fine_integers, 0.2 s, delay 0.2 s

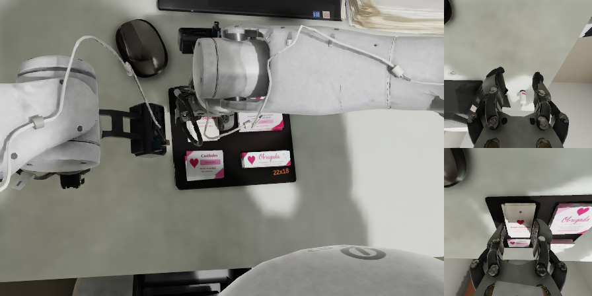R 356 40 19, 0 0 -100, 4 -100 0, 57. L 268 250 133, 0 0 -100, -100 -5 0, 54. Camera 152 198 873, 16 -21 -96, -4 -98 21
35559,4031,1919,31386,683,-18,5737,26763,24992,13267,-22708,21705,-1,5362

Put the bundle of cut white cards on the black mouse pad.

35545,4020,2441,31395,691,-33,5918,26763,24986,13265,-22706,21728,1,5460
